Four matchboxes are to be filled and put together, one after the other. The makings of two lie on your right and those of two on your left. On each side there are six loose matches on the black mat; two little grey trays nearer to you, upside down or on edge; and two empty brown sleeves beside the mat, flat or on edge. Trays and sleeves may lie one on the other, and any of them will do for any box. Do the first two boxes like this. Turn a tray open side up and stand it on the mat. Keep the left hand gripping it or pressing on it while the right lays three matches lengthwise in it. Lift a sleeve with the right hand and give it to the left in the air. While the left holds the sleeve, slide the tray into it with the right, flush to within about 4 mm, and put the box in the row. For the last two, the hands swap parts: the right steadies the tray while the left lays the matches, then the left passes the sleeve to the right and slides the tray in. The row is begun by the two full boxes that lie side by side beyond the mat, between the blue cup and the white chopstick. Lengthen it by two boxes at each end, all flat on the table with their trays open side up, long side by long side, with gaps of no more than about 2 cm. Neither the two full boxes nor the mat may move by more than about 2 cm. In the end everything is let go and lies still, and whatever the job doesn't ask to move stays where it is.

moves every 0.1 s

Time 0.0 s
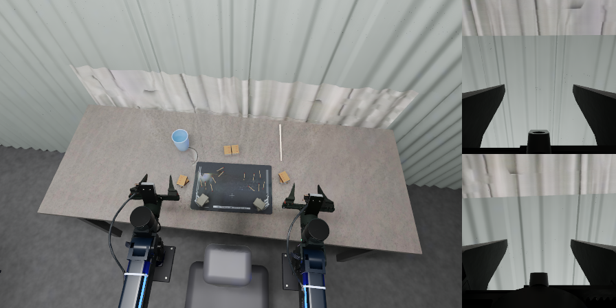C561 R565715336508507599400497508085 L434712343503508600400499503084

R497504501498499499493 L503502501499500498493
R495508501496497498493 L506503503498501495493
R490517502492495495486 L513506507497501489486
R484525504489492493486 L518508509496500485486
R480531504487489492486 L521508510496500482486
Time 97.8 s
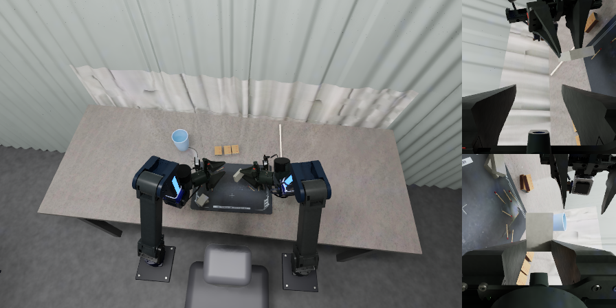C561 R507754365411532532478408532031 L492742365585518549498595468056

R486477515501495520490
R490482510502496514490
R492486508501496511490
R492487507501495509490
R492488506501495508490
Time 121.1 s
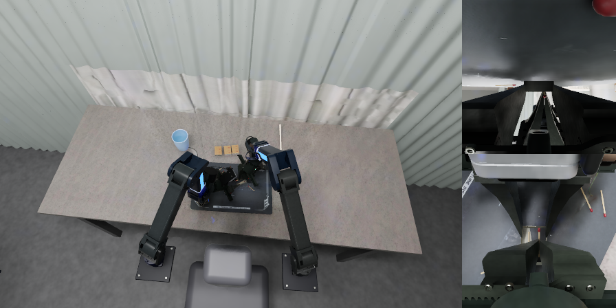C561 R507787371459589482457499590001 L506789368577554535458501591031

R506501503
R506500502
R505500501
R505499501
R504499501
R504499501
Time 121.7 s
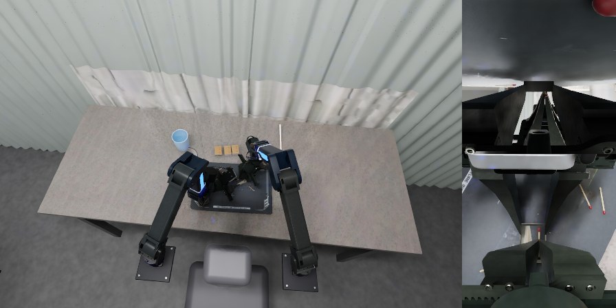C561 R508787371459589482458499591001 L507789368577554535458501591031

R504500501
R503500500
hold
hold
hold
R501499500500500500511
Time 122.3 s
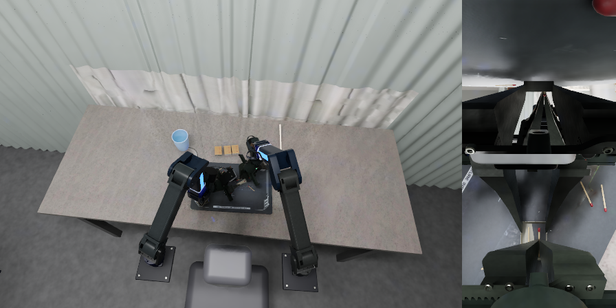C561 R509787371460590482458500591002 L507789368577554535458501591031

R501497500500500500511
R501492500500502500508
R500487499500503500500
R501486498498508499500
R503488496497512498500
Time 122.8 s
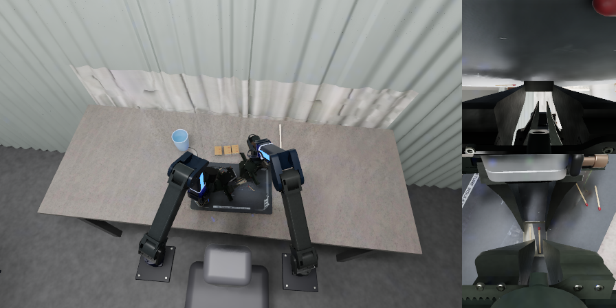C561 R510783371460590483463501593011 L507789368577554535458501591031

R506493494496517497500
R507497495496520496500
R507500496496521496500
R507501496496521496500
R507501496496522496500
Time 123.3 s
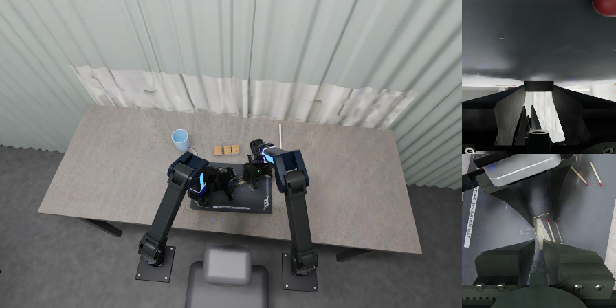C561 R514782367463592488491509599011 L507789368577554535458501591031

R508502496496522496500
R507502496497522496500
R507502496497522496500
R507502496496522496500
R507503496496521497500
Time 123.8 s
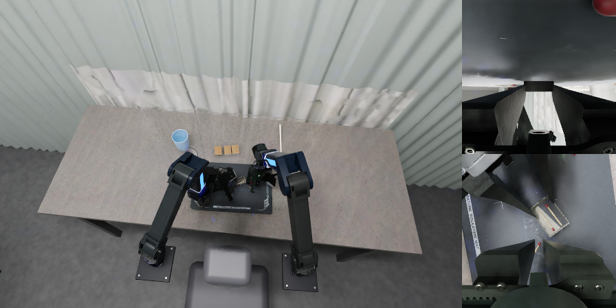C561 R518783364467594495524514596011 L507789368577554535458501591031

R507504495496521497500
R508504495496522496500
R507505496496522496500
R505505496496520497500
R503504497497514498500
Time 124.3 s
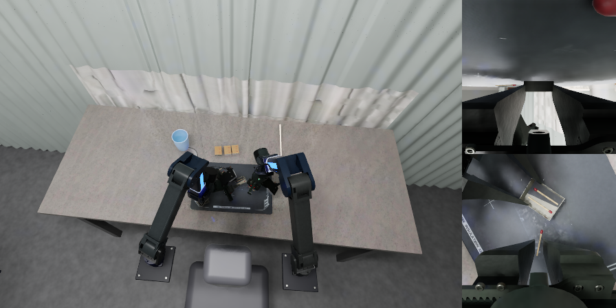C561 R521785362472596498553517583011 L507789368577554535458501591031

R501504498498511499500
R501505498498510499500
R500506497498510499500
R499506497499507499500
R498507497499505500500
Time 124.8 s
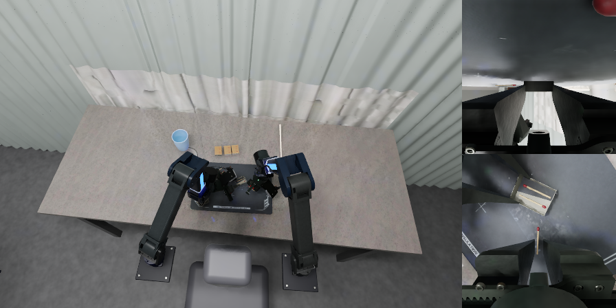C561 R523787362474597501563516576011 L507789368577554535458501591031

R498505498
R498503498
R498501498
R498501497
R498501497
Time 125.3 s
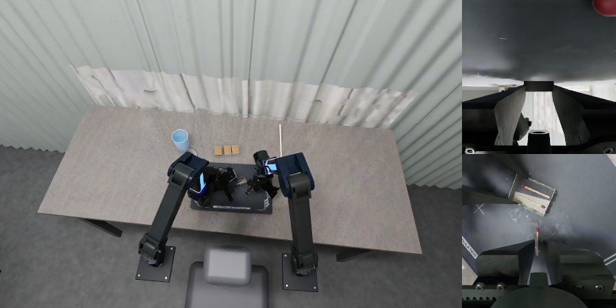C561 R523788362474597501565516574011 L507789368577554535458501591031

R498501498
R498501499
R499500499
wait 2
R499502500
R499504499
R500506499
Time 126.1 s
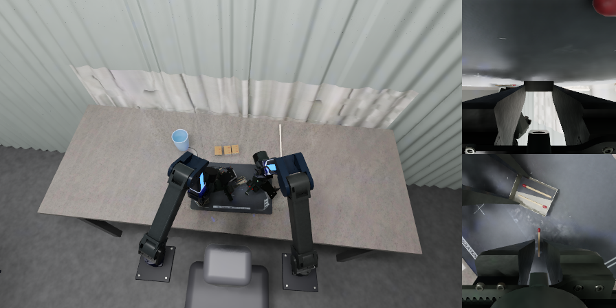C561 R522789361474597501565517574011 L507789368577554535458501591031

R500506499
R500504500
R500502500
hold
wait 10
R500502499499500500495
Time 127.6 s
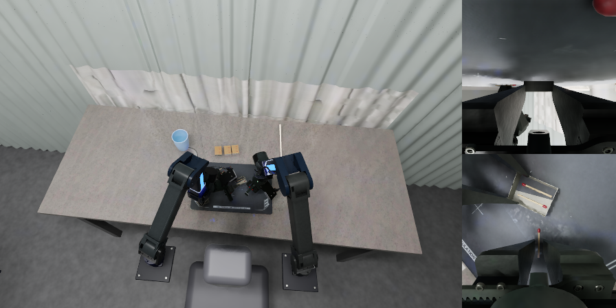C561 R522790361474597501565517574009 L507789368577554535458501591031

R500502499499500500495
R499499498499500500494
R498497497
R497491497500497501500
R496484497500494501500
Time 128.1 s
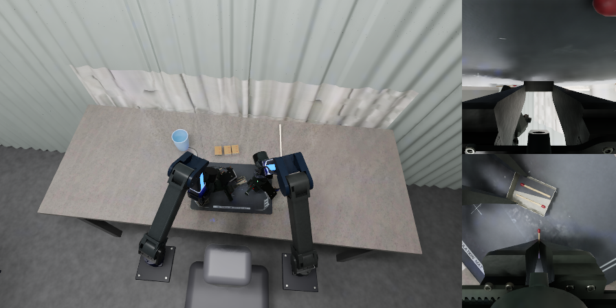C561 R522789361474597500564517575001 L507789368577554535458501591031

R495482499502488502500
R494484503503484503500
R492488503504480504500
R491490504504478505500
R490493503504477505500
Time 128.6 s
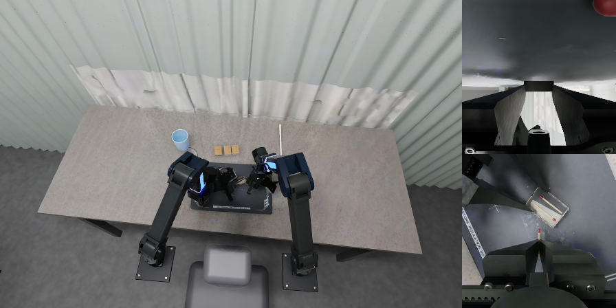C561 R519784363469595498545516588001 L507789368577554535458501591031

R490494503505477505500
R490495503505477504500
R490495504505477504500
R490495504504477504500
R490495504504478504500
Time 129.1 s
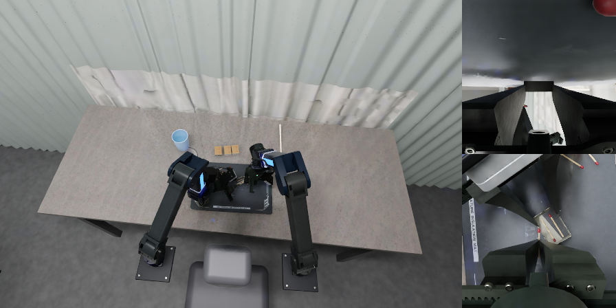C561 R514783365464593493512512599001 L507789368577554535458501591031

R490496504505477505500
R490496503505477505500
R491497504505477504500
R491498504505477504500
R493500504504479504500
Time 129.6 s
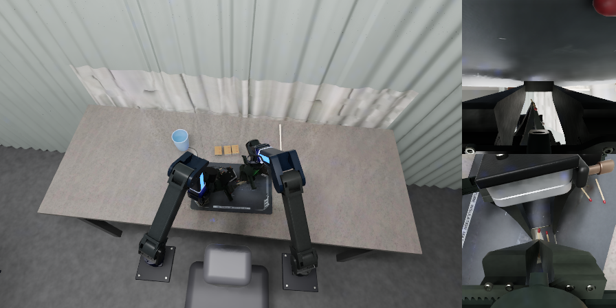C561 R508783368460591486474504597001 L507789368577554535458501591031

R495502504504480504500
R498504503503486503500
R501504502502491501500
R502503502501495500500
R504502503501497500500
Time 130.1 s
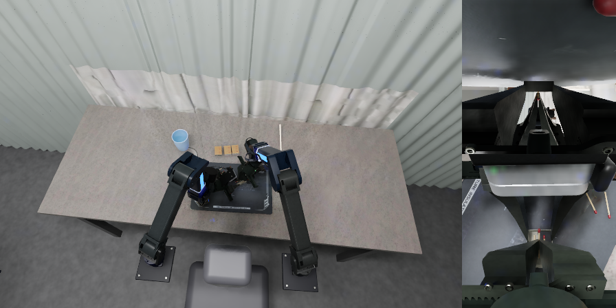C561 R507786368460590481459501591001 L507789368577554535458501591031

R505503504
R505501504
R505499504
R505498504
R504498504
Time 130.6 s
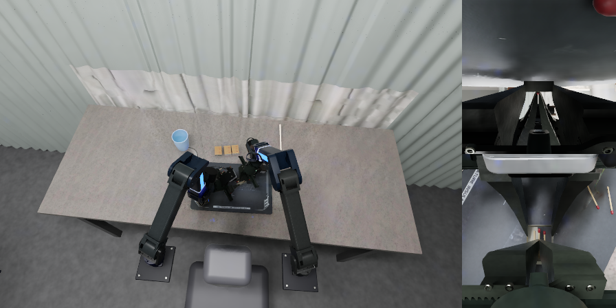C561 R509788369460590481459501591001 L507789368577554535458501591031

R503498503
R502497502
R502497502
R502497502
R502497502
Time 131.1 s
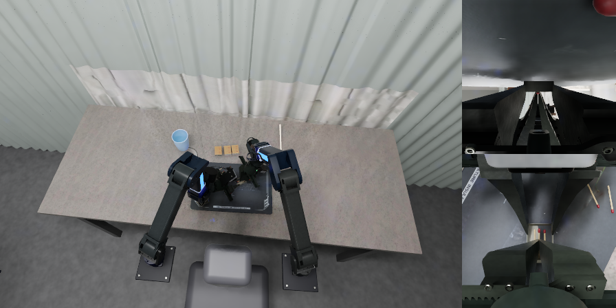C561 R509788369460590481458501591001 L507789368577553535458501591031

R501498502
R500498502
hold
hold
hold
hold
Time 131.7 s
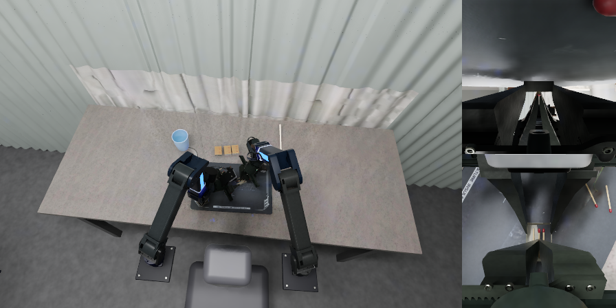C561 R509787370460590481458500591001 L507789368577553535458501591031

R500499500500500500514
R500498500500500500511
R501492500501499500507
R503486500501498500500
R511481500501493499500
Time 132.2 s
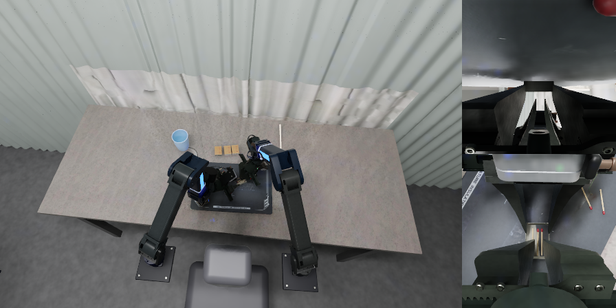C561 R510783370461590482456499590011 L507789368577553535458501591031

R519481500501488498500
R530484502502483497500
R536488503503480497500
R540493503503478497500
R540496503503478498500
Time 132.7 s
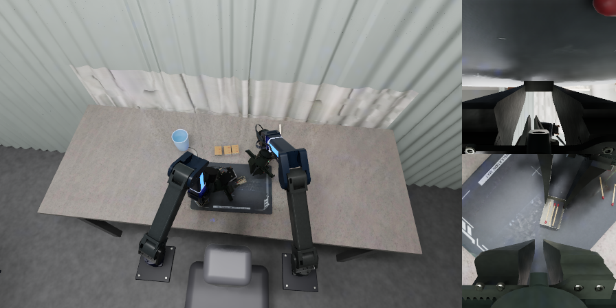C561 R523776372469592477436497577011 L507789368577553535458501591031

R540500502502478498500
R540502502502477497500
R540503502502477497500
R539504503503477497500
R539506503503478498500
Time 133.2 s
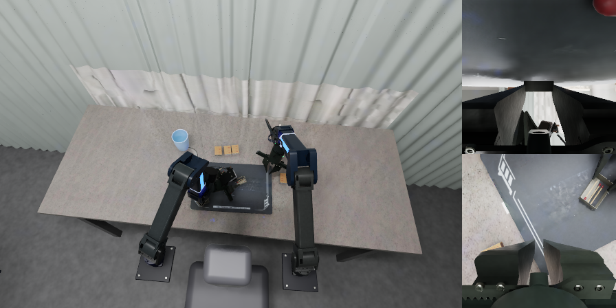C561 R541776374481595473414497551011 L507789368577553535458501591031

R538507504503478498500
R524505502501485499500
R520507502501487499500
R519509502501487499500
R521510503501488499500
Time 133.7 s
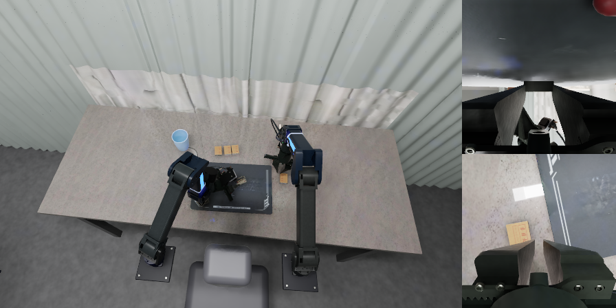C561 R556778375491596473403499526011 L507789368577553535458501591031

R515507502501491499500
R510508502501493500500
R507510502501494500500
R507511501501495500500
R507510501501495500500
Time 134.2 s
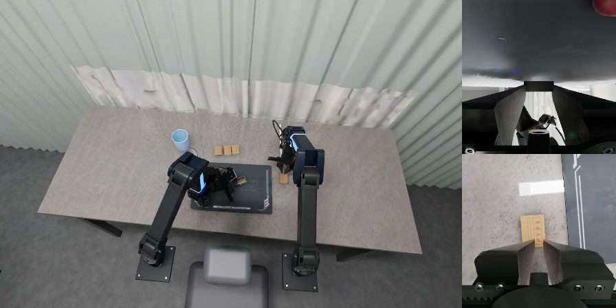C561 R560781376495596474401500516011 L507789368577553535458501591031

R506509501501495500500
R504508500500497500500
R503509499500498500500
R502511499
R501509500
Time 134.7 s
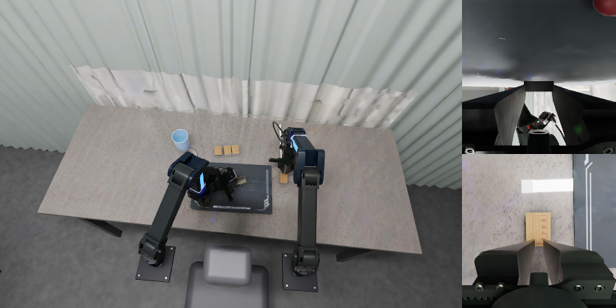C561 R562784376497597475401500511011 L507789368577553535458501591031

R500506499
R499504499
R500503499
R500503499
R499503499
R499503499
R500502499
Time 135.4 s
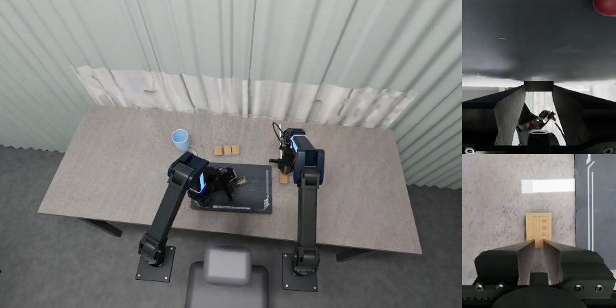C561 R562785376497597475401500511011 L507789368577553535458501591031

hold
hold
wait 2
R499501500500499500540 L500501499
R499501500500499500540 L500499500
R499503500500499500530
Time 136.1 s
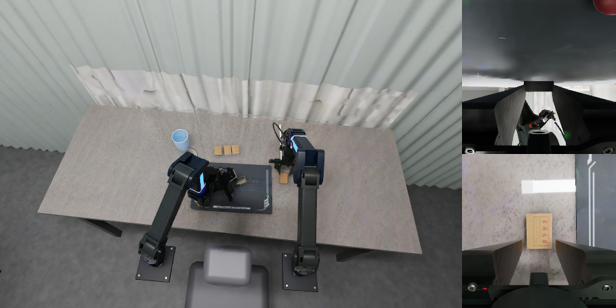C561 R562785376497597474401500511048 L507789368577554535458501591031

R499506501500500500511 L500498500
R499508501
R499507501
R499506503
R499505503
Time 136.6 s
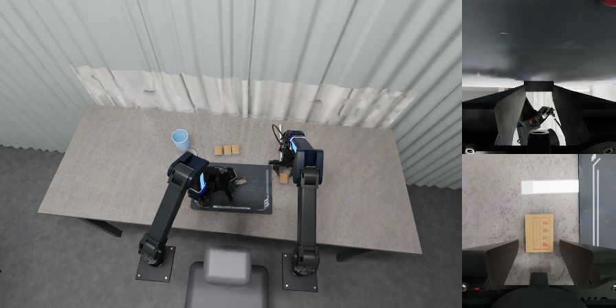C561 R562789376497596474401500511054 L507789368576554535458501591031

R499506502
R499505503501499500500
R499503503
R499500502
R499499502
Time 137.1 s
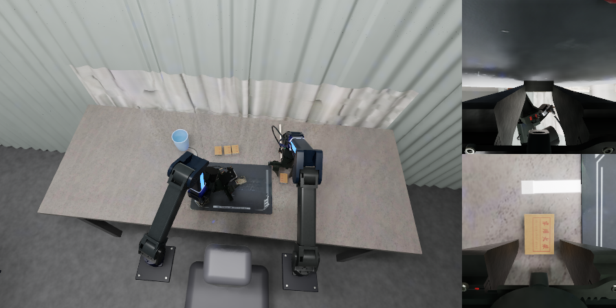C561 R562791376497596474401500510054 L507789368576555535458501591031

R499499502
R499499502
R499499502
R499499502
R499499502
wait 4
R500500500500500500493 L499499500501500501530
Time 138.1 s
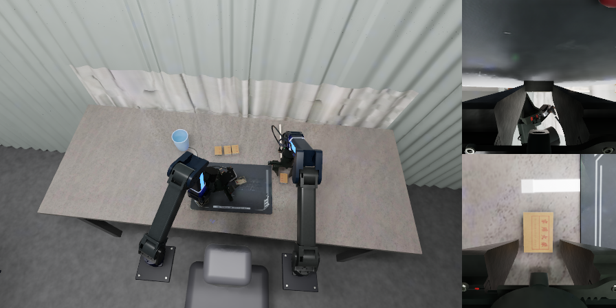C561 R562790376497597474401500510053 L506789367576555534458501591036

R500500499500500500493 L499498500501500501530
R500500499500500500486 L496492500501500500520
R501499499500500500486 L492486502
R500499500500500500486 L489474503503503500500
R500499500500500500486 L486466506503505500500
